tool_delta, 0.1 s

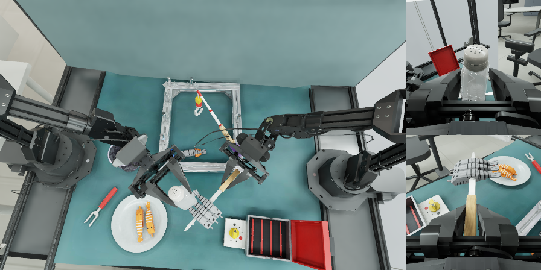R 72 664 106, -60 39 -70, -75 1 66, 15. L -52 555 61, 70 2 -72, -71 13 -69, 40. Camera 802, 1 93 36, 100 -1 0

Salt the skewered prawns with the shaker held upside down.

R490479492510501497485 L505493488502500484484
